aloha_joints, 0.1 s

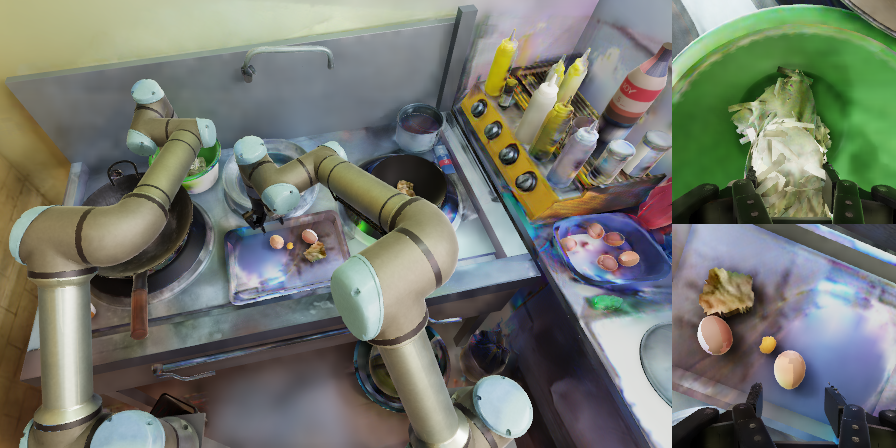R joints 120 -54 73 -110 -91 2, 556 107 120, 0 0 -100, -49 87 0, 54. L joints 82 -39 51 -115 -89 -6, 877 394 116, 21 0 -98, 1 100 0, 50. Camera -121 -46 1085, 56 -3 -83, -9 -100 -2
[1.437, -0.681, 0.895, -2.003, -1.556, -0.108, 0.57, 2.099, -0.942, 1.280, -1.922, -1.580, 0.033, 0.61]

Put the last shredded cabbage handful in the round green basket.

[1.438, -0.658, 0.936, -2.061, -1.557, -0.106, 0.56, 2.099, -0.942, 1.280, -1.922, -1.580, 0.033, 0.62]
